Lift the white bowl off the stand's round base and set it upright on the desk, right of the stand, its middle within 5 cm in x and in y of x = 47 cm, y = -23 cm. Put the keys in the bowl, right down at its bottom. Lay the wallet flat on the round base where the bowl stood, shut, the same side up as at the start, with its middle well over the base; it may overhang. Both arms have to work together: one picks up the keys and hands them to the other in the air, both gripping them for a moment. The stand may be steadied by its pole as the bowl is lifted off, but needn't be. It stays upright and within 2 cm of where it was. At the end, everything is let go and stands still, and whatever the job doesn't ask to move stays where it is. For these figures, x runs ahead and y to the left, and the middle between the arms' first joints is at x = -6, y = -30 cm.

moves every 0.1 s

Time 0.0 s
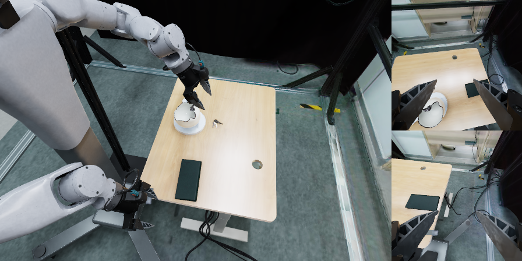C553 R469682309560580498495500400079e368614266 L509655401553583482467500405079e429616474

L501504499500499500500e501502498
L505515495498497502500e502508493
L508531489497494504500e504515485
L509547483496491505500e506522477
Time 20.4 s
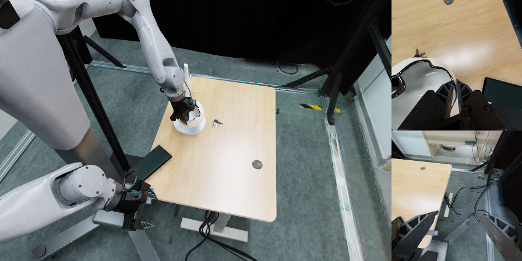C553 R469682309560580498495500400079e368614266 L490708417524596489452502412005e440598475

L536513461502502497495e528523464
L539513449501502497495e529526455
L536512439501502498495e527528447
L532511431e524528441
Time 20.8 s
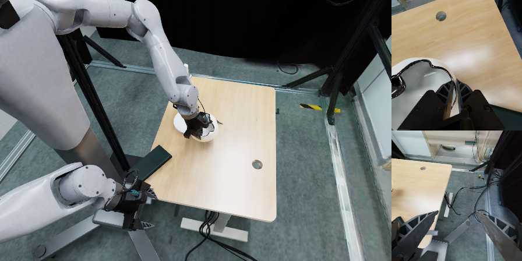C553 R469682309560580498495500400079e368614266 L506713397528596491451506413005e450608457

L524509425499500499495e519526436
L515507423498499500495e512523435
L505506424498499502495e506519435
L497505428498499503495e501516438
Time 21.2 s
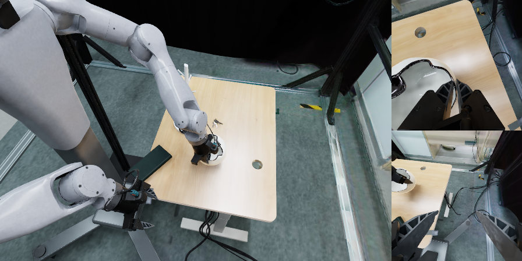C553 R469682309560580498495500400079e368614266 L512715368528596490452504412005e455617433

L491504436498500504495e497511445
L487503447498500504495e495508454
L487501461499499503495e495505466
L490501477e496503479
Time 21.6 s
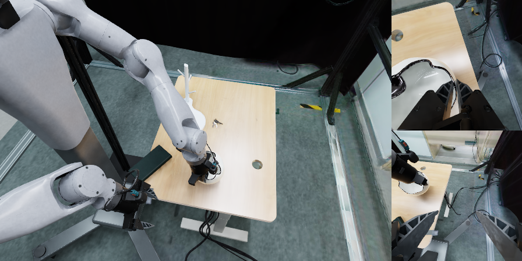C553 R469682309560580498495500400079e368614266 L508716349524596488453500412005e454620416

L495501490e498501491
L498502498
hold
L498501499
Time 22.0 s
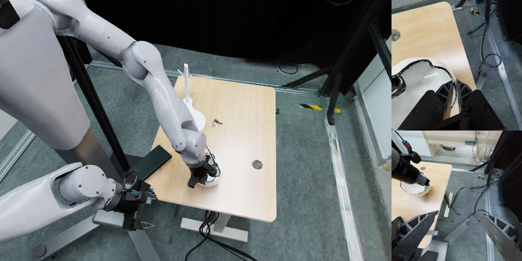C553 R469682309560580498495500400079e368614266 L508716348523596488454500411005e454620415

L498501499
L498501499
L498501500
hold
hold
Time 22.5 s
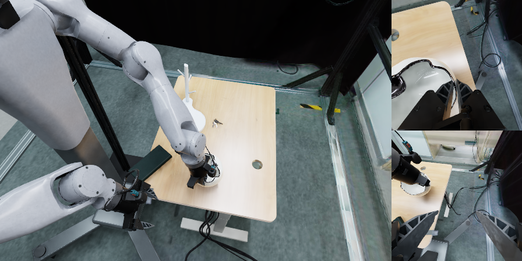C553 R469682309560580498495500400079e368614266 L507716348523597488453500412005e453620414

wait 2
L500515500
L500529501
L498525501
L499512500
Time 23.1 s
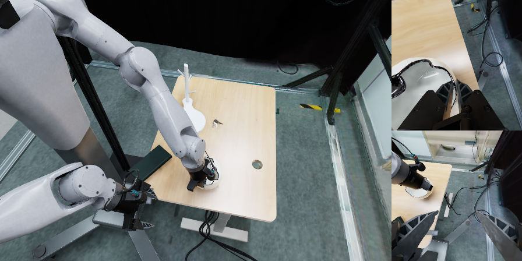C553 R469682309560580498495500400079e368614266 L507724348523597488453500412005e451621409

L501503499500500500528
L500501499500500500528
L499500499500500500520
L499500500
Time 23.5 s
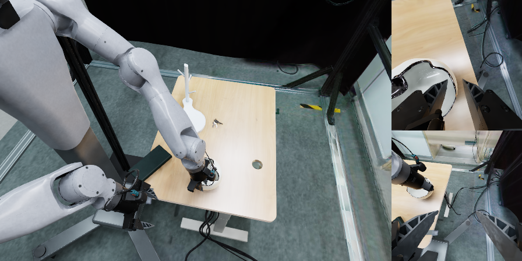C553 R469682309560580498495500400079e368614266 L507724348523597488453500412031e451621408

hold
hold
hold
L500478502
L499455504
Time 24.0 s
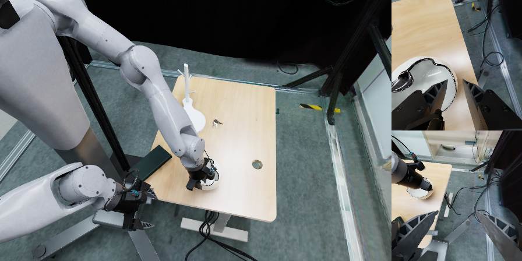C553 R469682309560580498495500400079e368614266 L506719349523597490454501411031e452620413

L505444512498500499511
L506446522498501499511
L508449531499500500516e513477546
L508449531499500500511e512472543
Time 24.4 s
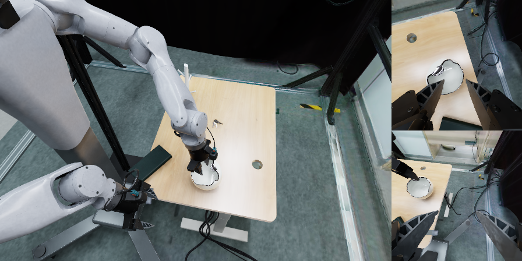C553 R469682309560580498495500400079e368614266 L507698358522597488454499411049e457615430

L508469520500501498506
L504490507
hold
hold
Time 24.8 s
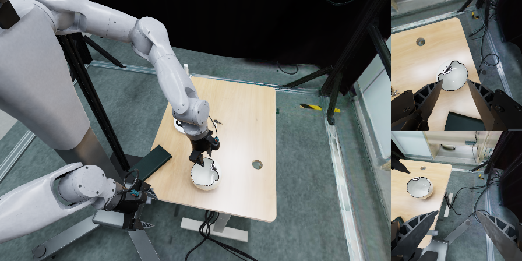C553 R469682309560580498495500400079e368614266 L509693361523596487453500412052e458611436

hold
L504504506499496500500e498503502
L517516524496485500500e492511509
L533533553493471499500e483521519
L540550589494460498500e474527528
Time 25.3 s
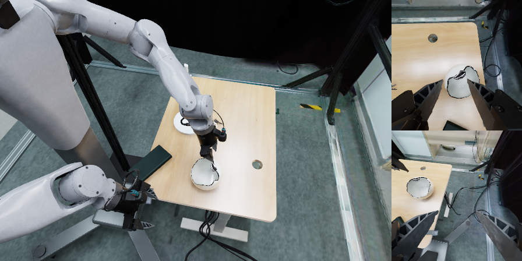C553 R469682309560580498495500400079e368614266 L519701375529595488479494402052e454616441

L535560623497455496500e467528532
L523560646501455494500e464525534
L506537595502473498500e478513521
L496529590504478497500e480509518
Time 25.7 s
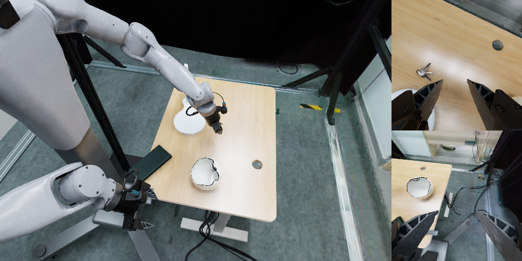C553 R469682309560580498495500400079e368614266 L528720420538592505529493404052e443624452

L497524595505477494500e479509518
L489524593507480497500e481507516
L493510538502492499500e492503507
L499502506
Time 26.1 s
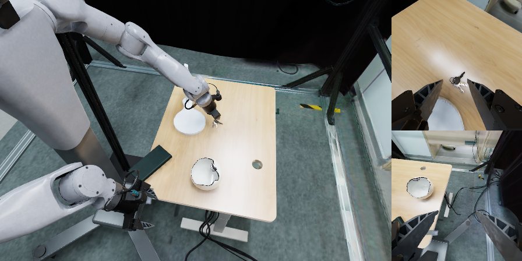C553 R469682309560580498495500400079e368614266 L526726445540590518547497412052e437626456

hold
hold
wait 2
L501507500501500500493
L501514500501499500493
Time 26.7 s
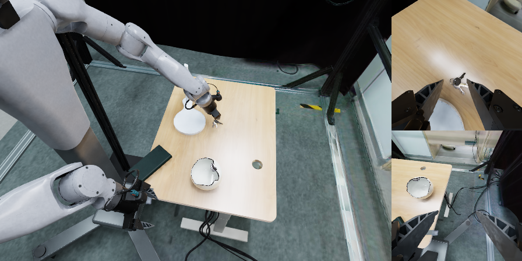C553 R469682309560580498495500400079e368614266 L526728446540590518547497412048e438626455

L501516499
L501513499
L501510500
L501508500501500501500
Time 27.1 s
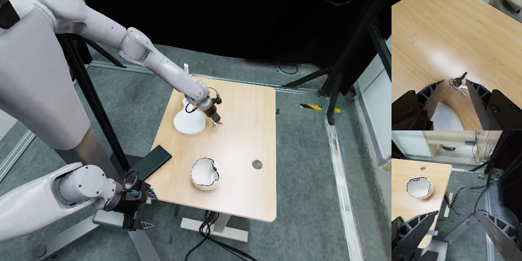C553 R469682309560580498495500400079e368614266 L526733446540590519548498412046e439628450

L501506500
L501505498
L500504499
L500504499
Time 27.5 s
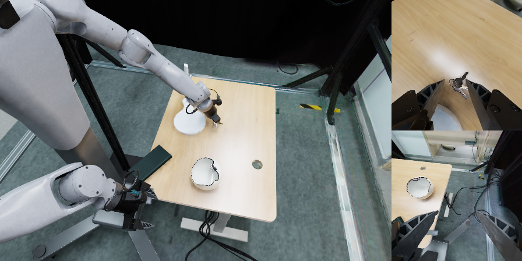C553 R469682309560580498495500400079e368614266 L526735446539590519548498412046e441628447

L501504499
L500505499
L500503499
hold
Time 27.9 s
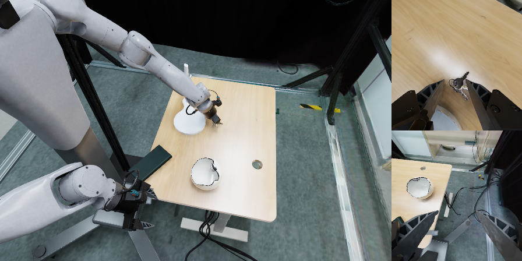C553 R469682309560580498495500400079e368614266 L526736446539590519548498412046e441629446

hold
hold
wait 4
L500500500500500500479
L500500500500500500479
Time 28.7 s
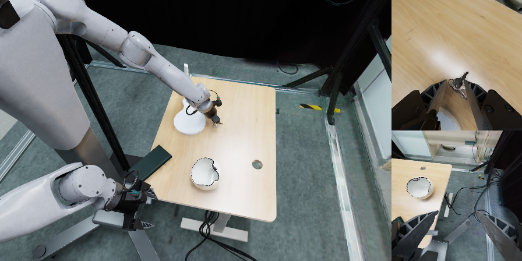C553 R469682309560580498495500400079e368614266 L526736446539590519548498412034e441629445

L500500500500500500488
L500500500500500500493
L497500489500495500493
L493500478500490500493
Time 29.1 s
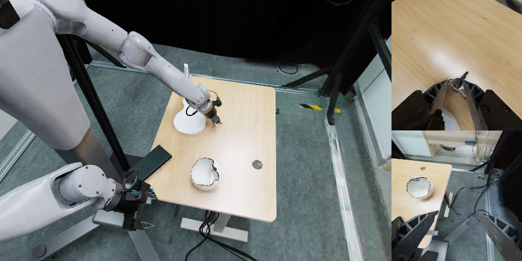C553 R469682309560580498495500400079e368614266 L526736444538590523552499415031e441629444

L491501468499488500490
L490501469499488500490
L489501470499486500504
L488501470499483500500
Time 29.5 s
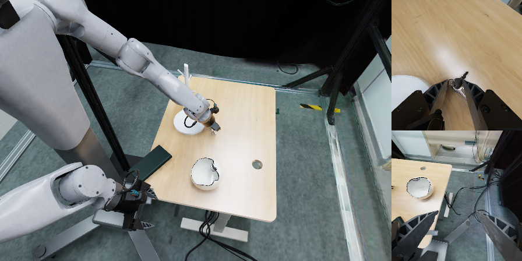C553 R469682309560580498495500400079e368614266 L522736433534589530568499427031e441632437

L487501470499482501490
L488500471499483501490
L494500481499490500504
L498500492499497500514
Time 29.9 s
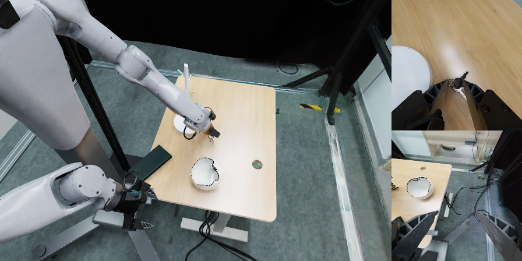C553 R469682309560580498495500400079e368614266 L519736424528590535580499440033e442633429

L499501501
L499501501500499500505
hold
L499489499499504501500
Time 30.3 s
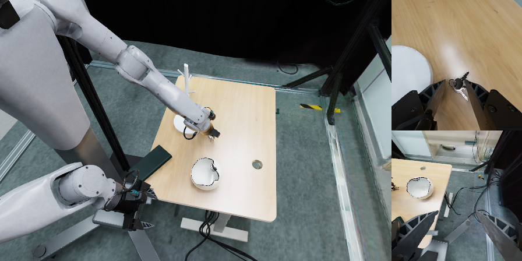C553 R469682309560580498495500400079e368614266 L518735424527590535580499440041e441633430

L499478500499508501500
L500483504500513500500
L499494503500517500500
L498499503501519501500
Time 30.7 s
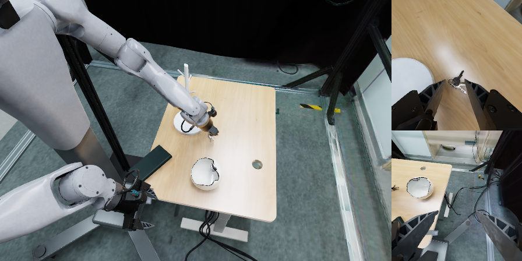C553 R469682309560580498495500400079e368614266 L519730424533590527566499425041e438633441

L498499503501519501500
L498499502501518501500
L498499503501518501500
L498499503501519501500
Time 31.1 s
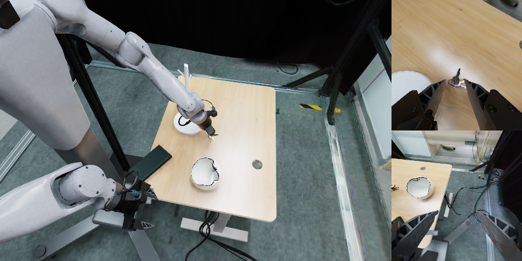C553 R469682309560580498495500400079e368614266 L518729423538591518543499410041e437631449

L498499504501519501500
L498499504501518501500
L499498504501518501500
L500497503501518501500
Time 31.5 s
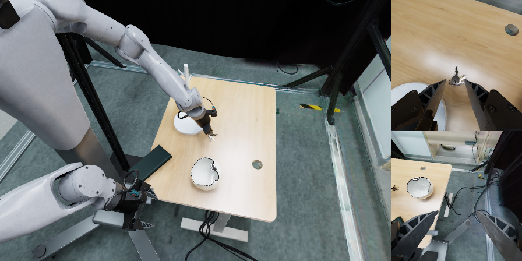C553 R469682309560580498495500400079e368614266 L518729423540591507518500402041e437627455

L499497503501518500500
L499497503501519500500
L499498504501519501500
L500498504501518501500
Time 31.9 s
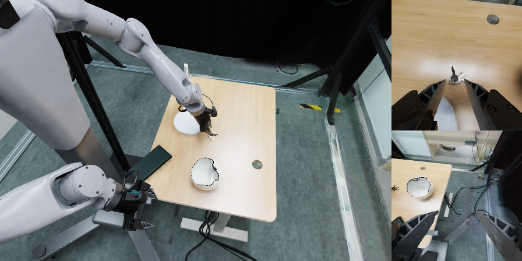C553 R469682309560580498495500400079e368614266 L518727423540591496490500401041e437623460

L500498504501518501500
L499498504501518501500
L500498505501518501500
L500498505501518501500
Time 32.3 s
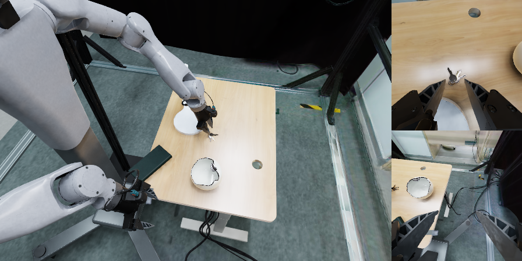C553 R469682309560580498495500400079e368614266 L517727423536592485463500407041e440619462

L500498505501517501500
L500498504501517500500
L500498504501518500500
L501499505501511500500
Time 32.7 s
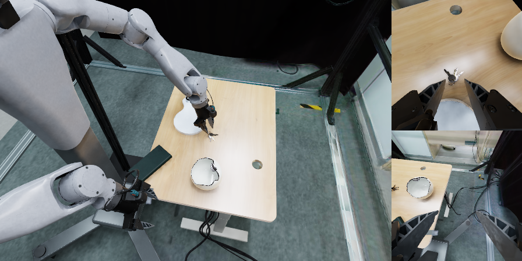C553 R469682309560580498495500400079e368614266 L517726423531592477442500419041e442616462

L502499505
L500500502
hold
L500501502
L500501502
hold
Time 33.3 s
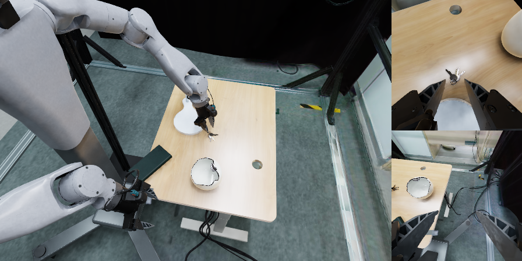C553 R469682309560580498495500400079e368614266 L517726424531592477441500419041e443616462

hold
hold
L502509500501499501500
L503516499501498501500
L502517496
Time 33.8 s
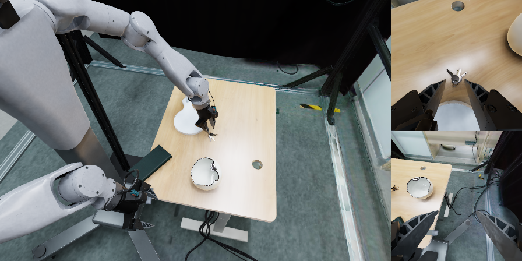C553 R469682309560580498495500400079e368614266 L518729424531593479442501418041e444618459

L500515497500498501500
L500512498
L500510497
L500508498
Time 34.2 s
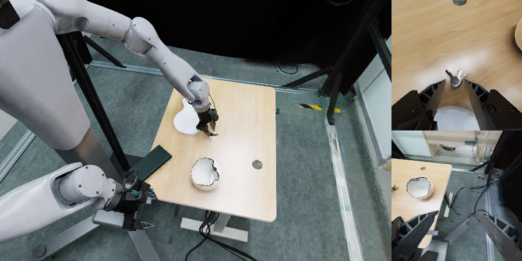C553 R469682309560580498495500400079e368614266 L519734423531593479444501417041e444620454

L499507498
L499505498500499500500
L499506498
L499506499
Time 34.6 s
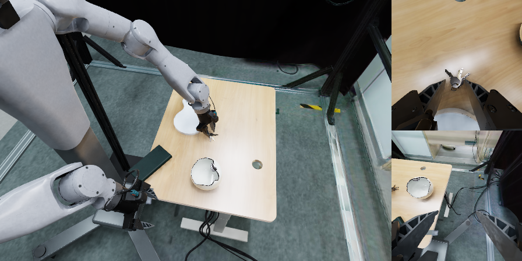C553 R469682309560580498495500400079e368614266 L519736423531593480444501417041e445621452

L499506498
L498504498
L498502498
L499501499
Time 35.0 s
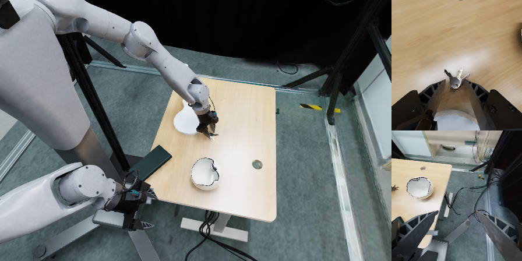C553 R469682309560580498495500400079e368614266 L519737423531593480444501417041e445622451

L499501499
L499501499
L499501498
hold
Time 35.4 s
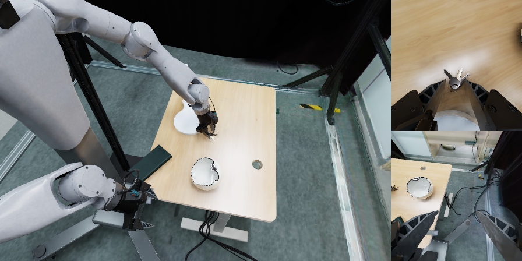C553 R469682309560580498495500400079e368614266 L519737423531593480444501417041e445622451

hold
hold
hold
L499500500500500501460
L499500500500500501460
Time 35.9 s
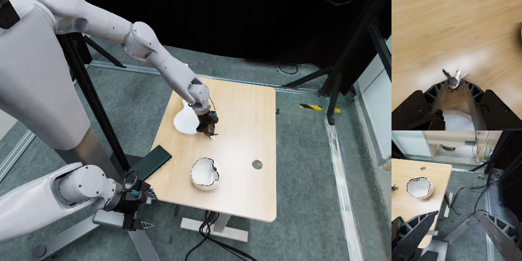C553 R469682309560580498495500400079e368614266 L519737423531593480444500417031e445622451

L499500500500500500470
L500500500500500500470
L500500500500500500470
hold
L500500501
L500496501
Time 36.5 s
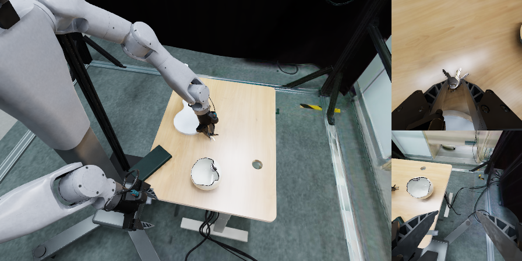C553 R469682309560580498495500400079e368614266 L518737423531593480444500417031e445622452

L500492501
L495478493
L491465485
L488458479
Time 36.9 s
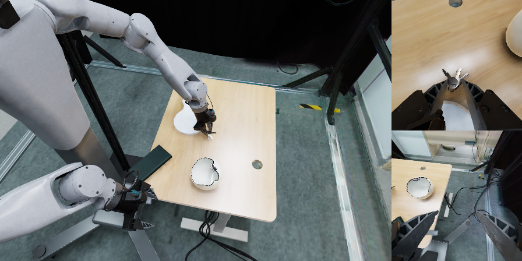C553 R469682309560580498495500400079e368614266 L515728420530593481444501417031e443618460

L488458480
L493474487
L499489495
L502498500
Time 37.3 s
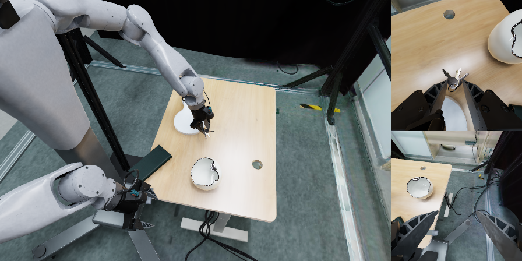C553 R469682309560580498495500400079e368614266 L512720416530593480444501417031e441614466

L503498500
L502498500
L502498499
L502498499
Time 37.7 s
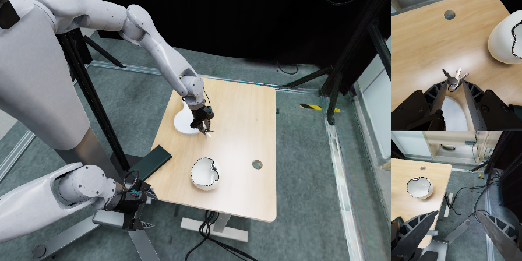C553 R469682309560580498495500400079e368614266 L512720416531593480444500417031e440614466

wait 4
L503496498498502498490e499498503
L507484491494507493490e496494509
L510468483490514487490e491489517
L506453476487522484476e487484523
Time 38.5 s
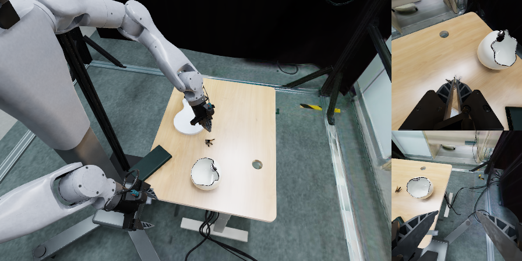C553 R469682309560580498495500400079e368614266 L516710409538585464432500427002e438611470

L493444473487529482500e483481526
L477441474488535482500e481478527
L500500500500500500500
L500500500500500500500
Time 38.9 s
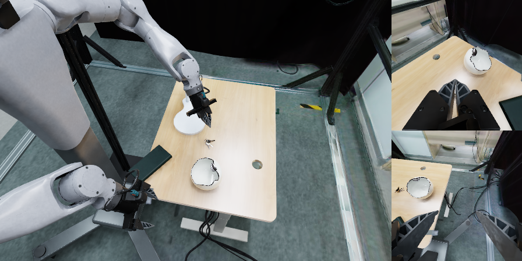C553 R469682309560580498495500400079e368614266 L514696403539575446417504445000e434607476

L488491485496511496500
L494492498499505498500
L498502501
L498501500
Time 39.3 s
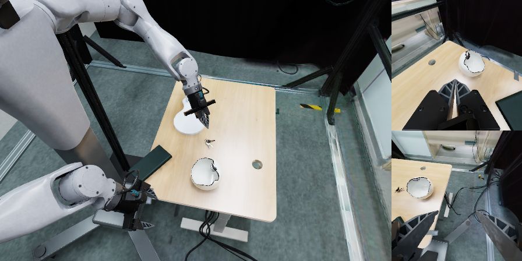C553 R469682309560580498495500400079e368614266 L512694401538572442413505450000e434606477

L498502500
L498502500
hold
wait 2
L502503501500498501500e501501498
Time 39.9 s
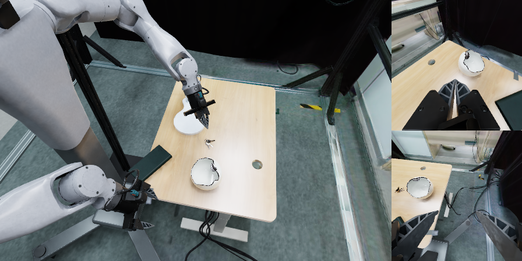C553 R469682309560580498495500400079e368614266 L512694401537573442413505450000e434606476

L507510502501493503500e505504494
L512520503502487506500e510507488
L514529504504482510500e515510482
L513537507507479512500e519511477
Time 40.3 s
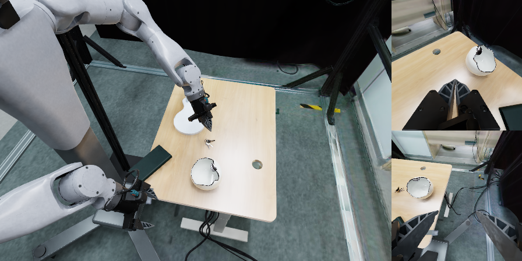C553 R469682309560580498495500400079e368614266 L516704404540580455427499432000e438609472

L509540509509479513500e521511473
L502540511512480515500e522510470
L497536513514482515500e522507468
L494529511515485514500e521505468
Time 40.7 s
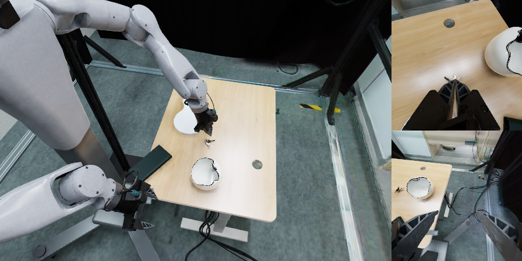C553 R469682309560580498495500400079e368614266 L516720410531593481450499413000e446613460

L492521511515488512500e518503470
L492513507513491510500e515501474
L494507506510495508500e511500480
L498502503506498504500e507500488
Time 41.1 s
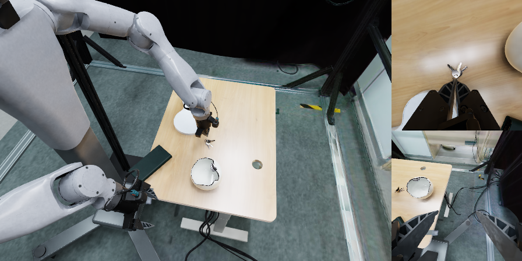C553 R469682309560580498495500400079e368614266 L512726414518598501460508409000e452613451

Le503499495
hold
hold
hold
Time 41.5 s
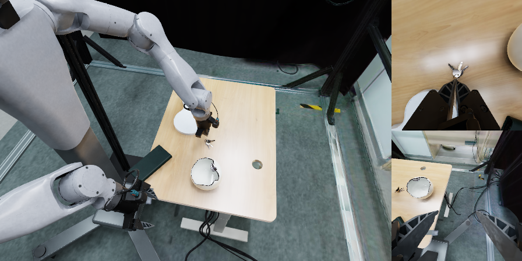C553 R469682309560580498495500400079e368614266 L512726414518598502460509409000e452613450

hold
L502504498499499500517
L503508497499499500517
L502511497500500500530
L501512497500500500519
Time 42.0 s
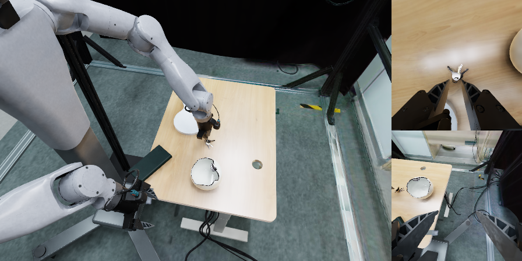C553 R469682309560580498495500400079e368614266 L513728413518598501461508408028e453615447

L501513497500500500521
L501513499500500500512
L500511499500500501507
L500509499
